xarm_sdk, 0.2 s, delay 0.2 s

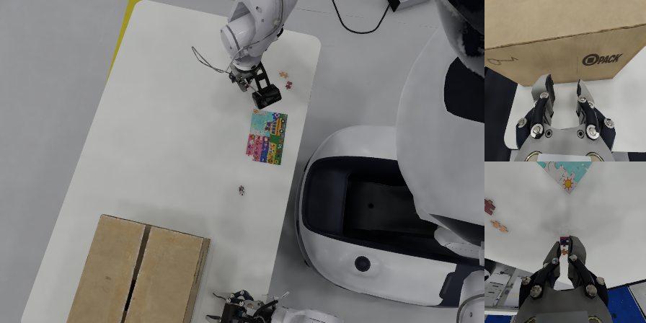R 379 -248 37, 0 -3 -100, 81 59 -2, 12. L 351 340 113, 92 -5 -38, -10 -99 -11, 41. Camera 310 204 968, 4 -23 -97, -99 -16 0
right.set_servo_cartesian([378.8, -247.6, 36.9, -178.7, 1.5, 126.2])
right.set_gripper_position(98)
left.set_servo_cartesian([351.3, 340.3, 113.4, -164.2, -66.6, -20.4])
left.set_gripper_position(326)

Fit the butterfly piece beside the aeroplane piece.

right.set_servo_cartesian([360.0, -179.4, 35.4, -178.9, 0.5, 86.7])
right.set_gripper_position(72)
left.set_servo_cartesian([351.1, 340.1, 113.3, -164.2, -66.6, -20.5])
left.set_gripper_position(331)
